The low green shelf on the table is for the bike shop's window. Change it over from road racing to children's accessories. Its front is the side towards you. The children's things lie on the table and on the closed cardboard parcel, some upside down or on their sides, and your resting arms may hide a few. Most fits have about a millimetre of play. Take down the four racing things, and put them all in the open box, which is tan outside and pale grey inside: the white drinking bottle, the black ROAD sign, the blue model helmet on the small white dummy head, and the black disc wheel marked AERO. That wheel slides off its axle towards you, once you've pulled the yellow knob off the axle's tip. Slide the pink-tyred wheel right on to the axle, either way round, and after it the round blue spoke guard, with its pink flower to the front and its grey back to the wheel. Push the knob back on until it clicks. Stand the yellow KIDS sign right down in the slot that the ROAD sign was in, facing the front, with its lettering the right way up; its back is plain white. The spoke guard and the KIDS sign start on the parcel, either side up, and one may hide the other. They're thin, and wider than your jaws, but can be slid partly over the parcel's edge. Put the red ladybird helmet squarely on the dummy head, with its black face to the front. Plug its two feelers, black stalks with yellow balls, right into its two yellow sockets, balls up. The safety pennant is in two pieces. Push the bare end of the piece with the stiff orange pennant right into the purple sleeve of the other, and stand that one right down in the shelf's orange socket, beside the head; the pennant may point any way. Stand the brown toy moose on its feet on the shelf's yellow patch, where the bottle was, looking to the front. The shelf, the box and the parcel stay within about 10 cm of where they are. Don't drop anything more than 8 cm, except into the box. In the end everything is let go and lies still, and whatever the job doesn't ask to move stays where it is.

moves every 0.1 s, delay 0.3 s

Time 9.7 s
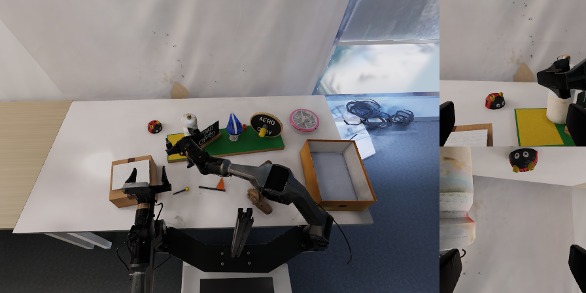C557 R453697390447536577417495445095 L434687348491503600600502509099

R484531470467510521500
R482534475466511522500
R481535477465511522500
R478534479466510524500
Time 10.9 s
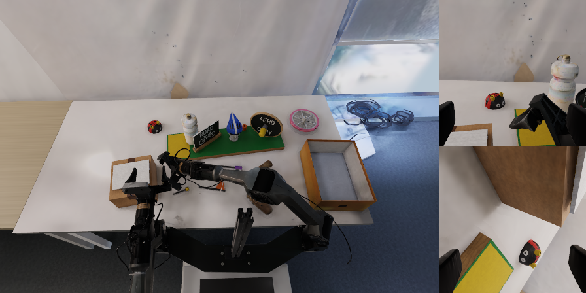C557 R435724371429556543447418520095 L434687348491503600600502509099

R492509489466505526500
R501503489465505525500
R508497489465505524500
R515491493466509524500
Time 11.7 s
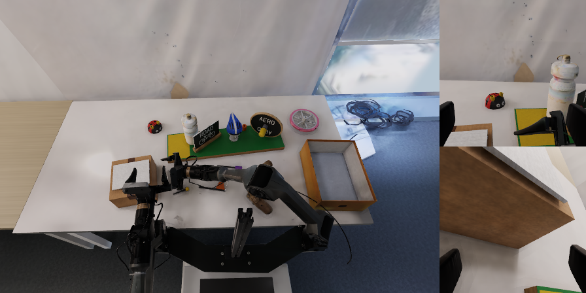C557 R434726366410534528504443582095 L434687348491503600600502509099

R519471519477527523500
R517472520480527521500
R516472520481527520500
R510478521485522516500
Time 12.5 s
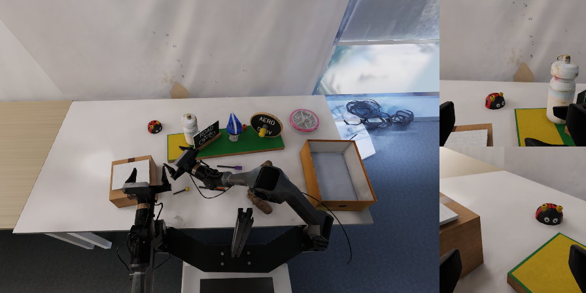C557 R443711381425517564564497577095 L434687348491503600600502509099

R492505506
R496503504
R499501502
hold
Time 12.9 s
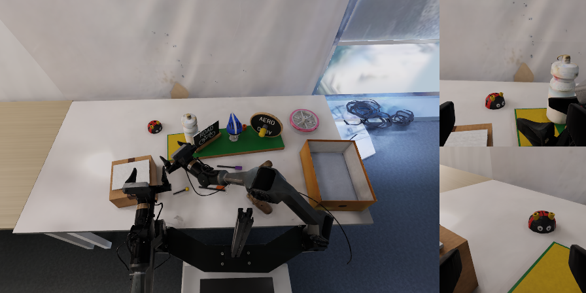C557 R440711384426517565566500575095 L434687348491503600600502509099

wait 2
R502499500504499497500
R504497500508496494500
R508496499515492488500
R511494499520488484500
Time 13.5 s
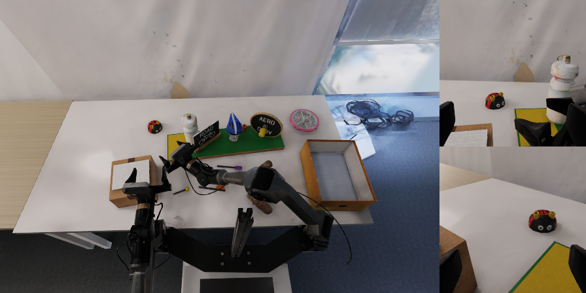C557 R440711385426517565566499575095 L434687348491503600600502509099

R513491499524485481500
R514489500527484479500
R515489501527483476500
R515490502527484475500
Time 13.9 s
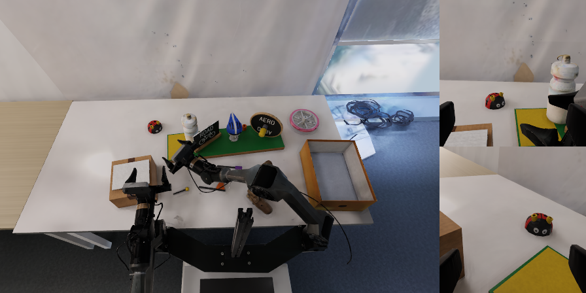C557 R443711385422517560555475580095 L434687348491503600600502509099

R514490503525487472500
R513489503525489470500
R511489501522491468500
R509485501521493467500
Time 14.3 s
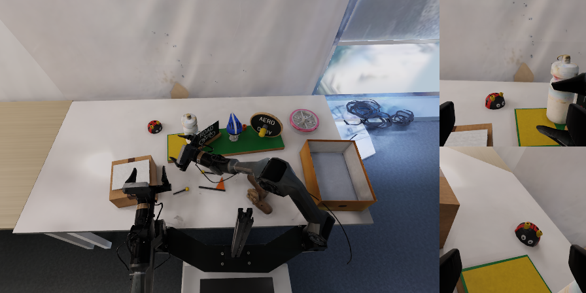C557 R448708387417525550525436573095 L434687348491503600600502509099

R509482501519494466500
R510481501518494465500
R512483501517494466500
R512485499517493465500
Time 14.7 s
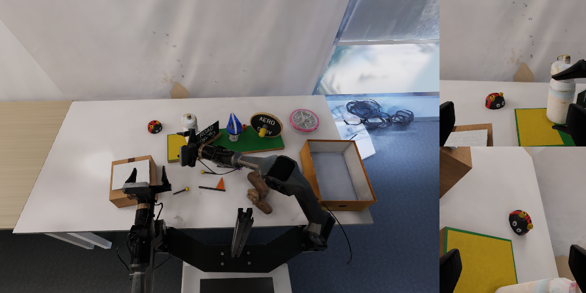C557 R451707389424542551495419559095 L434687348491503600600502509099

R513486499520492467500
R514487500522491468500
R514489501524491470500
R513487502526491471500
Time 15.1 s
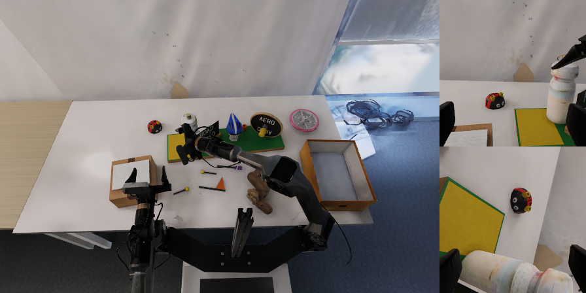C557 R455702390440558555459418541095 L434687348491503600600502509099

R512486503528491473500
R511484503528490473500
R511484503528490473500
R513488503528491472500
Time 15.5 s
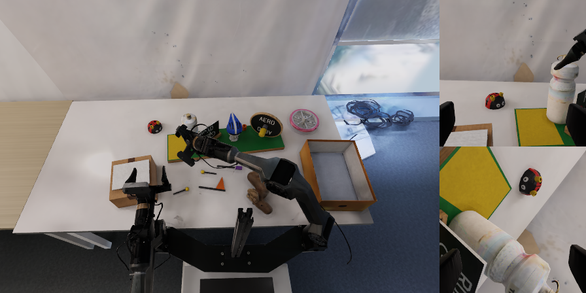C557 R460701392453560565429430513095 L434687348491503600600502509099

R514491503527492471500
R513491504527493471500
R511491506525494471500
R510491507524495472500
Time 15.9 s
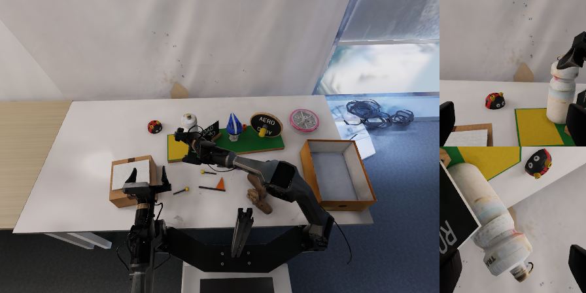C557 R465697395462549579410459482095 L434687348491503600600502509099

R507496511520496477500
R505502515515498481500
R500508515509499488500
R499507516504500494500
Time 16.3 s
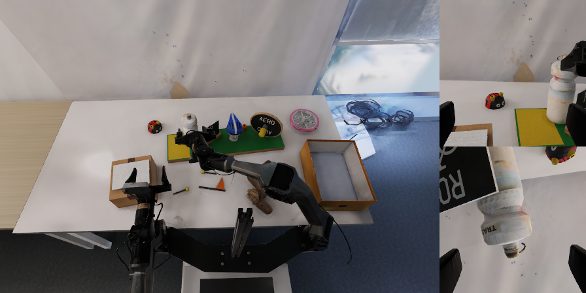C557 R466694398467537587406490469095 L434687348491503600600502509099

R499503515502501498500
R499501512
R498500506
R498501502
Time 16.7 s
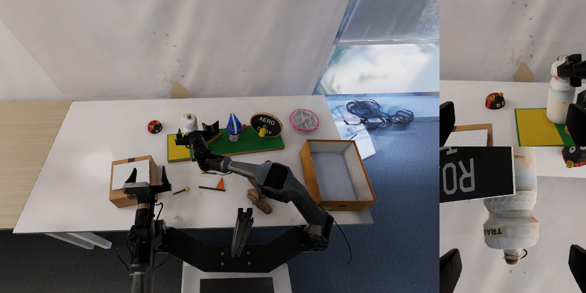C557 R466696402470535588405499468095 L434687348491503600600502509099

hold
hold
hold
R497503508
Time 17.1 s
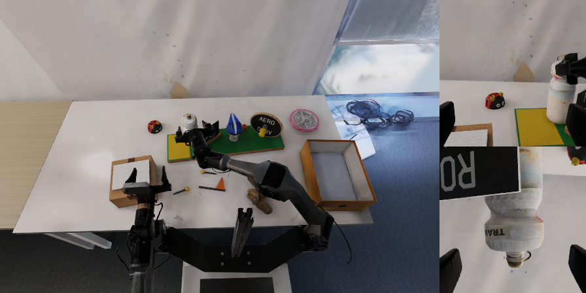C557 R466697404470535589405500468095 L434687348491503600600502509099

R494506516
R493509523
R493511526
R494509523500499499500
R495508519
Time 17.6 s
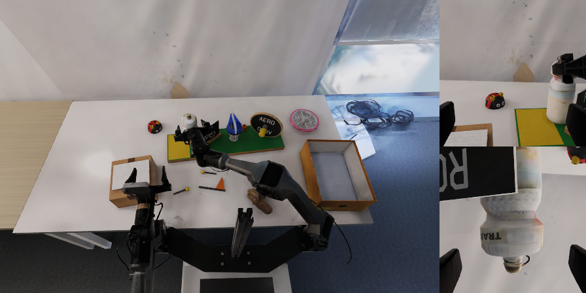C557 R464698408470535589405499468095 L434687348491503600600502509099

R496505513
R496503509
R497501505
R498500502
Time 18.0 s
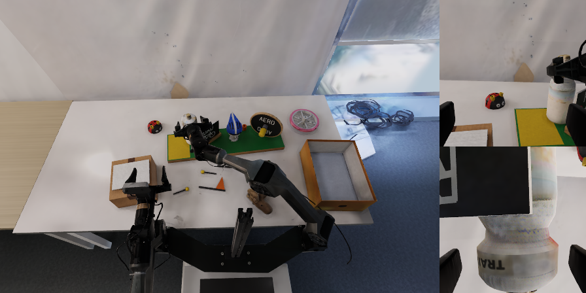C557 R463701415470535589405500468095 L434687348491503600600502509099

hold
hold
hold
R500500500501500500460
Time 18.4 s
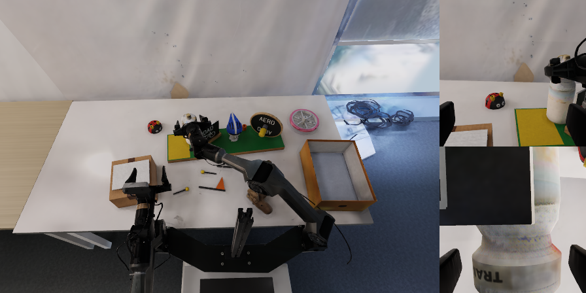C557 R462702417470535589405500468095 L434687348491503600600502509099

R500500500500500500460
R500500500500500500460
R500500500500500500460
R500500500500500500460
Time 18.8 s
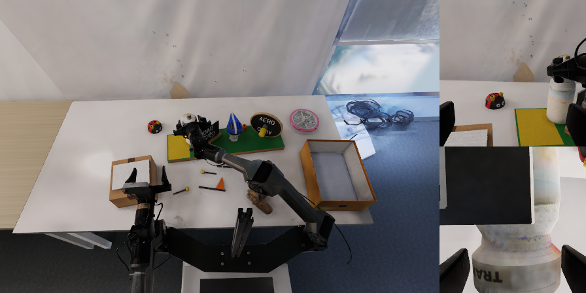C557 R462702417470535589405501468062 L434687348491503600600502509099

R500500500500500500460
R500500500500500500460
R501488500
R502476500
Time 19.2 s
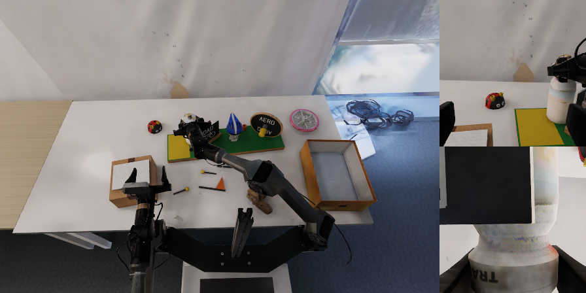C557 R462702417470535589405501468061 L433687348491503600600502509099

R506461501499504507490
R512449503498507514490
R524446503495513523490
R533446503493517529490
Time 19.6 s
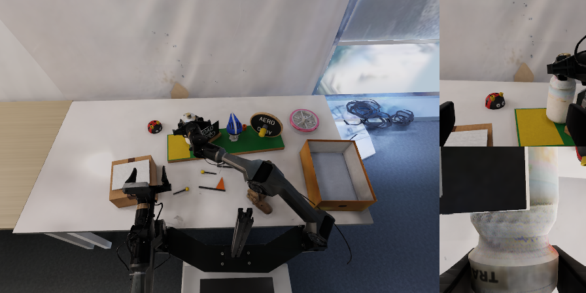C557 R461699416469536588406499467061 L434687348491503600600502509099

R540452501491521533490
R543461498490522534490
R546472495489523534490
R549478492488523533490
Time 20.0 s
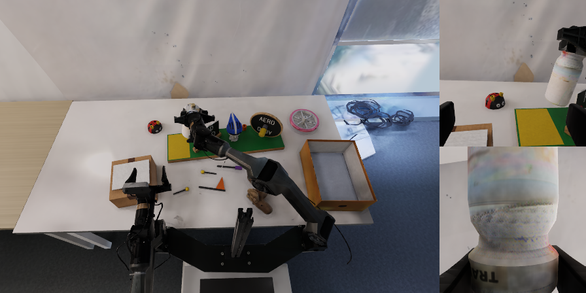C557 R469683418475534590406471484061 L434687348491503600600502509099

R558485488487525531490
R565490484486527529490
R573497479485529527490
R578501475484530526490
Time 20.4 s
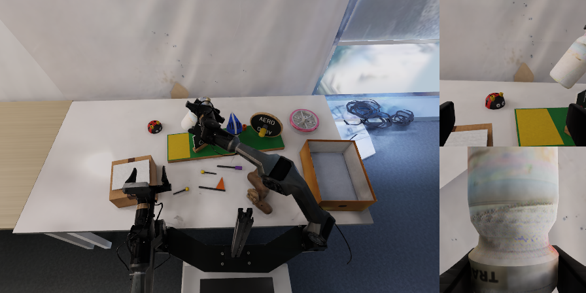C557 R486676415488541590424438518061 L434687348491503600600502509099

R581506472485530526490
R581508470486530526490
R580509469487531526490
R579510468487531525490
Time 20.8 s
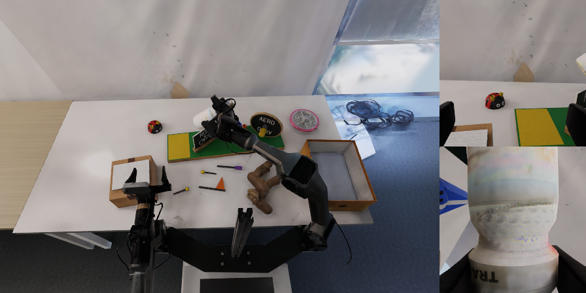C557 R508676409502553584450427547061 L434687348491503600600502509099

R578510467489531525490
R577511467490532525490
R576512466492532525490
R574512466493533525490
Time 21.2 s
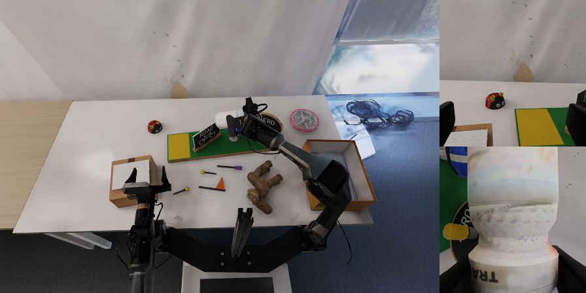C557 R538680398515569571496429570061 L433687348491503600600502509099

R573513464495533524490
R570513463496533523490
R568516464497534522490
R566517465498535521490
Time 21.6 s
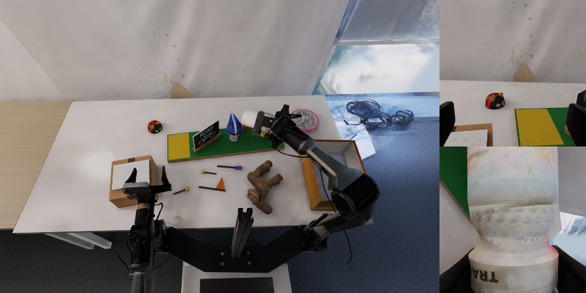C557 R562683389520578559536438570061 L434687348491503600600502509099

R565519466500535519490
R564519466501536517490
R563520466502536515490
R562520467503537514490
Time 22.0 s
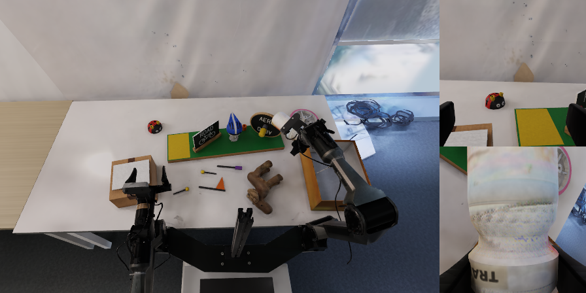C557 R586689377524585546573453549061 L434687348491503600600502509099

R561522467504537512490
R561524467504538511490
R555531470505535508490
R550539473505532507490
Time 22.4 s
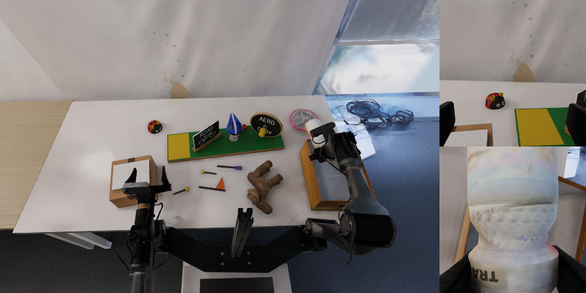C557 R609696366529589535593465511061 L434687348491503600600502509099

R530550485503519504490
R513555495502509502490
R502555502
R501553504
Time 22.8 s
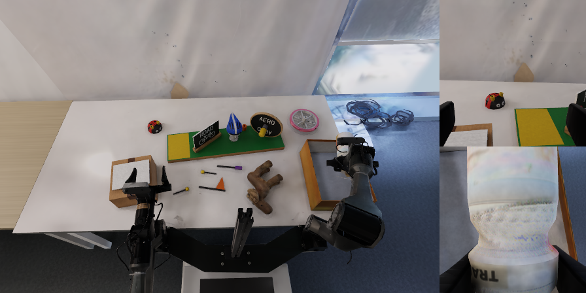C557 R627711355534591526593473474061 L434687348491503600600502509099

R500545504
R499538504
R498529503
R498523503501498501490
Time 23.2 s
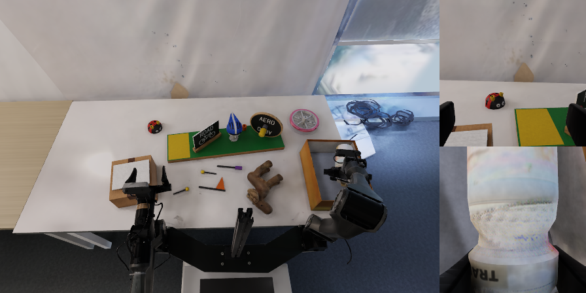C557 R628726355534591525592473472061 L434687348491503600600502509099

R497517502
R497514502
R497509500
R497506499
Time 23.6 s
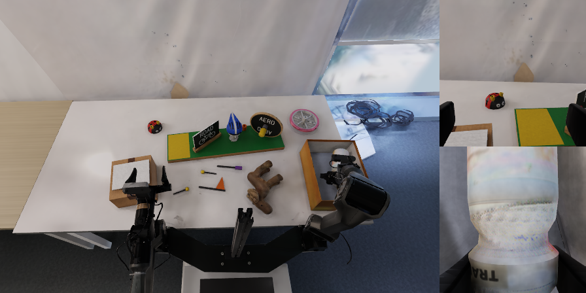C557 R628734356534590526592473473061 L434687348491503600600502509099

R497503499
R497503499
R497503499
R497503499
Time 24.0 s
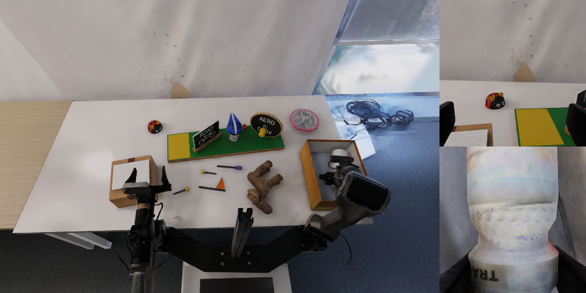C557 R628735356534590526592473473061 L433687348491503600600502509099

R497503499
R498502499
hold
hold
hold
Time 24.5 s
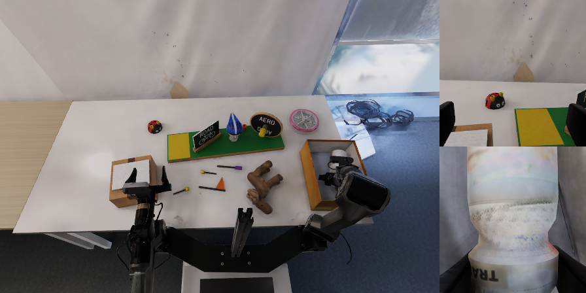C557 R628736356533590526593474473061 L434687348491503600600502509099

R500500500500500500520
R500500500501500499520
R500492500501500499516
R499484499
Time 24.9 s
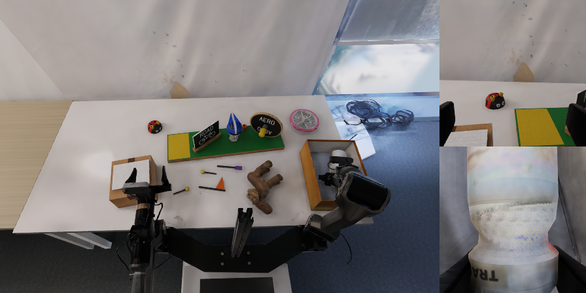C557 R628736356534590527593474473070 L433687348491503600600502509099

R498470498
R499459498
R498453499
R497452498
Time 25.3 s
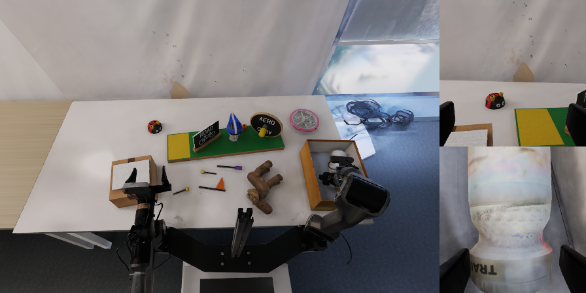C557 R628733355534590527592473473079 L434687348491503600600502509099

R491452500499499501519
R485453503500499502519
R464460514500496505510
R445468524501493508500
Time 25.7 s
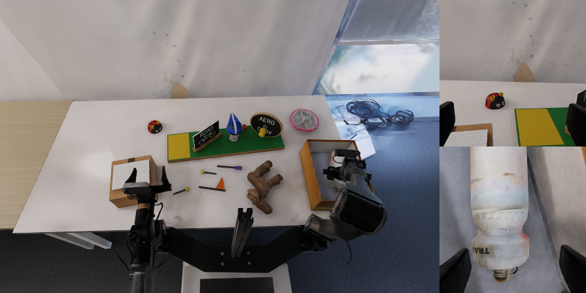C557 R626716356534590527592473473092 L434687348491503600600502509099

R432477532502492510500
R428483535502492511500
R426487536502493510500
R426491535501493509500
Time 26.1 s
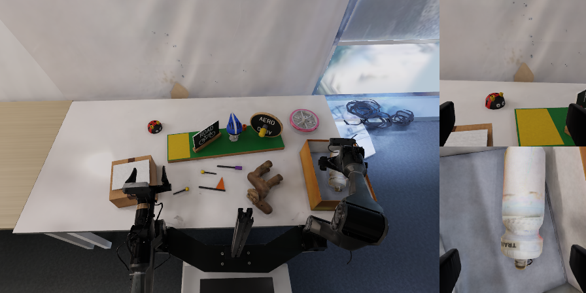C557 R612707363527591530596478481097 L434687348491503600600502509099

R426492535502493508500
R427492535502493507500
R427492535502493506500
R427492534503494505500
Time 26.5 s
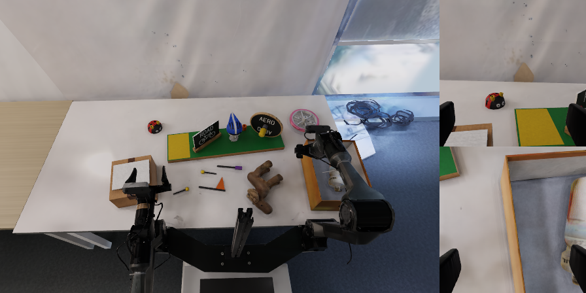C557 R587704376514592535599488491097 L434687348491503600600502509099

R427493533503494504500
R427493533504494503500
R428493533504494502500
R428493533505494502500
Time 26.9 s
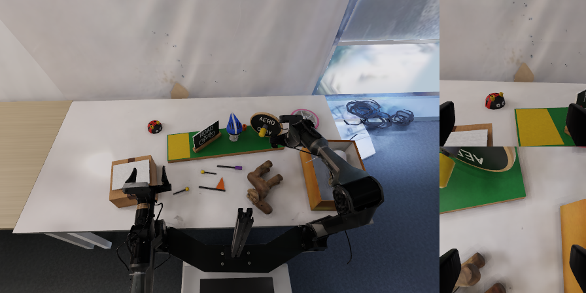C557 R558702389504592540600495500097 L434687348491503600600502509099

R429495533505494502500
R430497534506494502500
R438505533506495502500
R446511533506496501500
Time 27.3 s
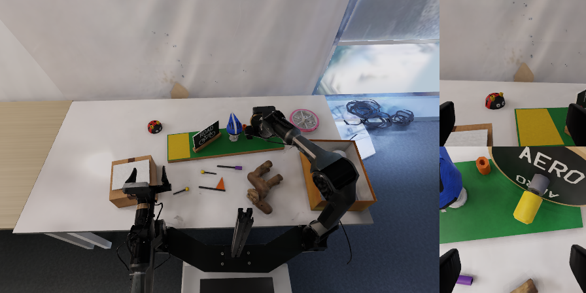C557 R533702401498589545600498508097 L434687348491503600600502509099

R466519529504498501500
R482523527
R494522523
R498520522
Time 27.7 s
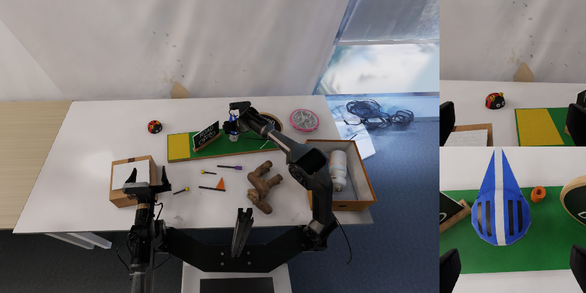C557 R516708411495587549599499513097 L433687348491503600600502509099

R500515519
R500511516
R500505513
R500501511
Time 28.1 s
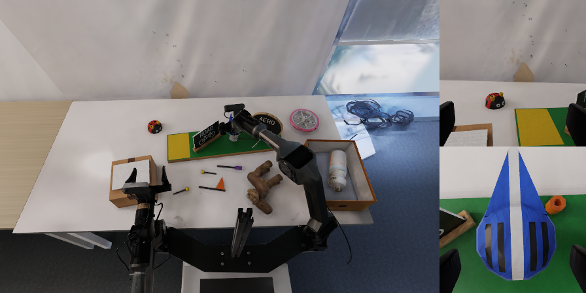C557 R514717416495587549599499513097 L433687348491503600600502509099

R500497508
R501495506
R501494505
R501493505
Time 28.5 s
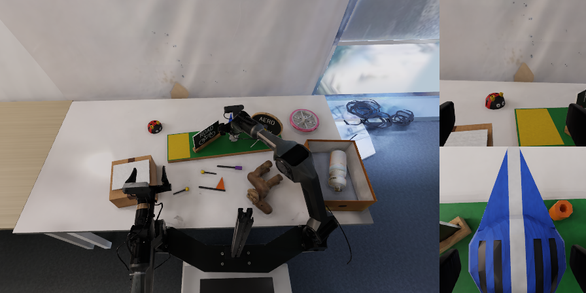C557 R514720418495587549599499513097 L433687348491503600600502509099

R501493504
R502493504
R502495503
R501496502
R500497501
